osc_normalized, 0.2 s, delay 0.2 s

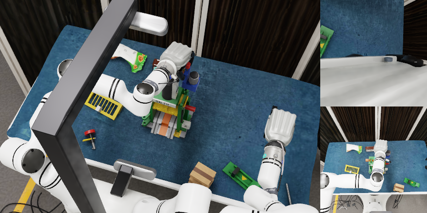R 425 -387 281, 46 30 -84, 88 0 48, 39, tips -14 74 141, -26 128 140, -27 81 80, -45 84 77, -63 89 72. L 499 -73 338, 8 -34 -94, 98 -14 13, 40, tips 11 74 141, 25 130 140, 30 85 81, 49 88 78, 67 93 74. Camera -295 -242 1502, 47 16 -87, 31 -95 0

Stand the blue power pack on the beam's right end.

[0.000, 0.000, 0.000, 0.000, 0.000, 0.000, 0.12, 0.000, 0.000, 0.000, 0.000, 0.000, 0.000, 0.000, 0.000, 0.000, 0.000, 0.000, 0.000, 0.000, 0.000, 0.000, -0.048, 0.003, -0.047, -0.002, 0.057, 0.003, 0.64, 0.000, 0.000, 0.000, 0.000, 0.000, 0.000, 0.000, 0.000, 0.000, 0.000, 0.000, 0.000, 0.000, 0.000, 0.000]
